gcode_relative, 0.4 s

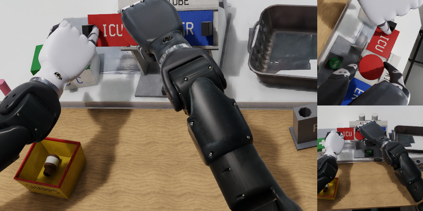R 571 82 167, 51 48 -71, 57 43 70, 42, tips 8 88 167, 8 148 177, -5 102 119, -25 104 120, -43 106 119. L 570 216 127, 68 55 -49, 73 -61 32, 89, tips -18 70 167, -19 172 172, -2 100 118, 18 103 120, 36 106 119. Camera 18 -210 693, 58 31 -76, 22 -95 -22

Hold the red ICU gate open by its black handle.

T1 G91 G1 X8.3 Y0.0 Z-6.7 A0.0 B0.0 C0.0 S0.0
T2 G91 G1 X0.0 Y0.0 Z0.0 A0.0 B0.0 C0.0 S92.7
